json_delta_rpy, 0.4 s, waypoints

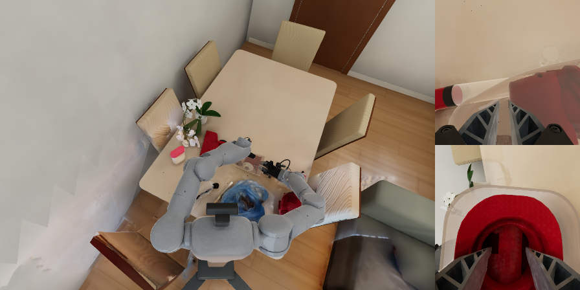R 487 -262 61, 57 77 -29, -28 -15 -95, 35. L 533 -173 111, 36 -21 -91, -52 -85 -1, 9. Camera -146 38 1389, 50 -3 -86, -1 -100 2

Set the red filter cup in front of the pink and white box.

{"right": {"position": {"x": 9.2, "y": 9.9, "z": -3.0}, "rotation": {"roll": -0.2, "pitch": -0.4, "yaw": -0.1}, "grip": 0.35}, "left": {"position": {"x": -14.1, "y": 2.5, "z": -14.0}, "rotation": {"roll": 0.8, "pitch": 2.2, "yaw": -0.4}, "grip": 0.12}}
